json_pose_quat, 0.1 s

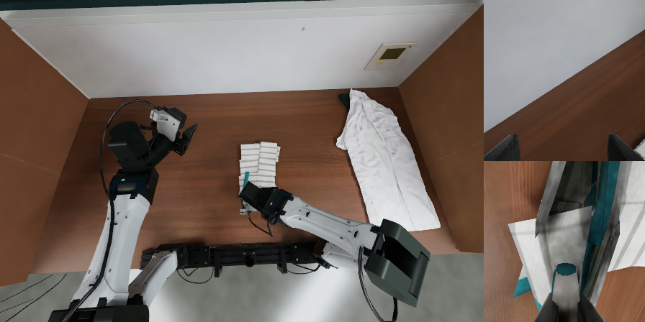R 192 -77 75, 33 -10 -94, 94 5 33, 11. L 383 177 320, 82 -50 -28, -56 -81 -18, 50. Camera 62 26 804, 37 -1 -93, -4 -100 -1
{"right": {"position": [0.192, -0.077, 0.075], "rotation": [0.156, 0.684, 0.708, 0.079], "gripper": 0.011}, "left": {"position": [0.383, 0.177, 0.320], "rotation": [0.110, 0.745, -0.288, 0.592], "gripper": 0.050}}

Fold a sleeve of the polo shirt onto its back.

{"right": {"position": [0.191, -0.076, 0.076], "rotation": [0.157, 0.685, 0.707, 0.080], "gripper": 0.000}, "left": {"position": [0.383, 0.177, 0.319]}}
